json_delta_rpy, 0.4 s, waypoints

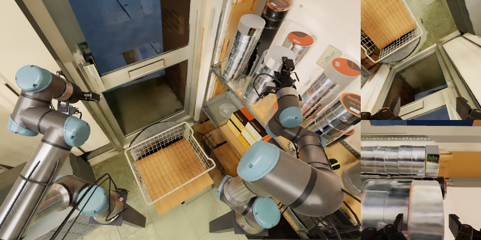R 592 -427 377, 100 -10 0, 0 0 100, 75. L 369 427 314, 47 1 -88, -3 100 0, 88. Camera -119 11 966, 54 1 -84, 6 -100 2

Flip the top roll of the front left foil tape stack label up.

{"right": {"position": {"x": 4.6, "y": 0.8, "z": 1.0}, "grip": 0.13}}
